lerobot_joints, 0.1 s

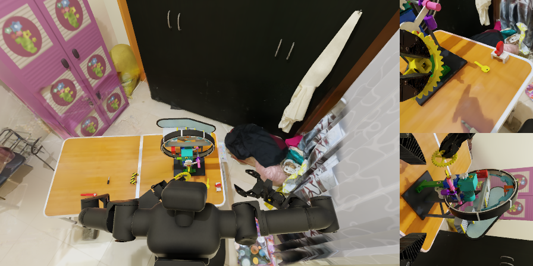R joints 11 -104 60 -113 -53 -59 5, 301 -275 328, 61 75 -26, 77 -64 0, 105. L joints -21 57 -77 -140 -74 34 -52, 312 52 207, 54 -38 -75, -44 63 -64, 24. Camera -142 -42 1521, 52 -1 -85, 2 -100 2
{"right_j1.pos": 11.0, "right_j2.pos": -104.1, "right_j3.pos": 59.7, "right_j4.pos": -113.1, "right_j5.pos": -52.8, "right_j6.pos": -59.3, "right_j7.pos": 5.3, "right_grip.pos": 100, "left_j1.pos": -20.9, "left_j2.pos": 56.7, "left_j3.pos": -77.4, "left_j4.pos": -139.7, "left_j5.pos": -73.6, "left_j6.pos": 33.8, "left_j7.pos": -52.4, "left_grip.pos": 23}

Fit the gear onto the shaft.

{"right_j1.pos": 11.0, "right_j2.pos": -104.1, "right_j3.pos": 59.7, "right_j4.pos": -113.1, "right_j5.pos": -52.8, "right_j6.pos": -59.3, "right_j7.pos": 5.3, "right_grip.pos": 100, "left_j1.pos": -24.8, "left_j2.pos": 53.1, "left_j3.pos": -78.2, "left_j4.pos": -138.3, "left_j5.pos": -78.9, "left_j6.pos": 26.1, "left_j7.pos": -61.0, "left_grip.pos": 0}
